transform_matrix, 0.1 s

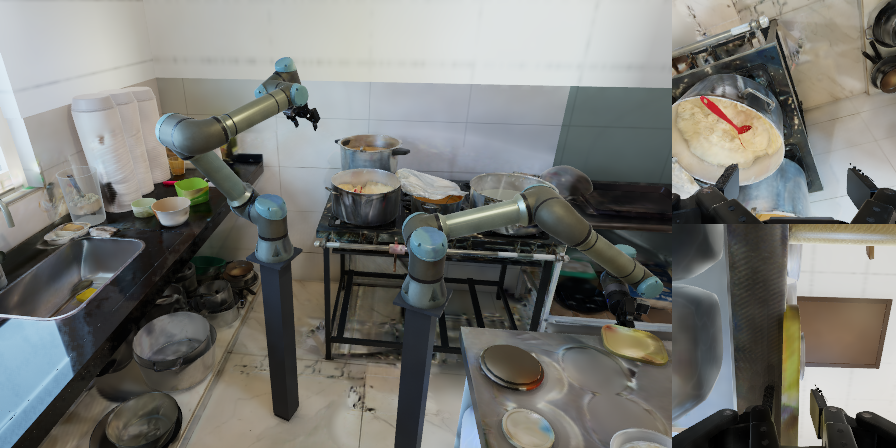R 195 -930 8, -99 -13 0, 0 -1 100, 32. L 379 370 465, 48 1 -88, -2 100 0, 88. Camera -1238 -620 947, 79 42 -45, 46 -89 0
right matrix: 0.132 0.000 -0.991 0.195 -0.991 -0.010 -0.132 -0.930 -0.010 1.000 -0.001 0.008; gripper: 0.032
left matrix: -0.877 -0.024 0.479 0.379 -0.023 1.000 0.009 0.370 -0.479 -0.003 -0.878 0.465; gripper: 0.088

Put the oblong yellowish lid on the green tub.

right matrix: 0.135 0.000 -0.991 0.188 -0.991 -0.006 -0.135 -0.931 -0.006 1.000 -0.001 0.009; gripper: 0.000
